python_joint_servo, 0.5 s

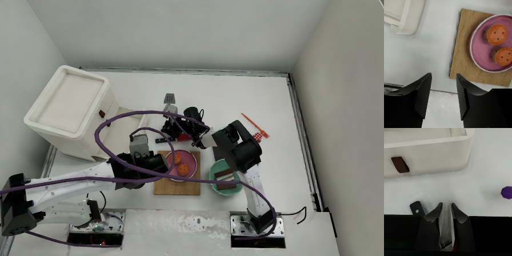R joints 35 130 68 39 -34 -12, 399 81 36, 30 89 -34, 94 -33 -3, 11. L joints -64 75 56 -60 -33 -71, 161 122 140, 56 9 -83, 18 -98 2, 41. Camera -89 -42 963, 47 0 -88, 3 -100 2
right.servo_j([0.613, 2.269, 1.186, 0.685, -0.595, -0.203])
right.gripper.move(0.011)
left.servo_j([-1.116, 1.309, 0.978, -1.040, -0.582, -1.241])
left.gripper.move(0.041)

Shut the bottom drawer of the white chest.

right.servo_j([0.747, 2.421, 1.286, 0.923, -0.592, -0.096])
right.gripper.move(0.003)
left.servo_j([-1.119, 1.308, 0.976, -1.049, -0.595, -1.244])
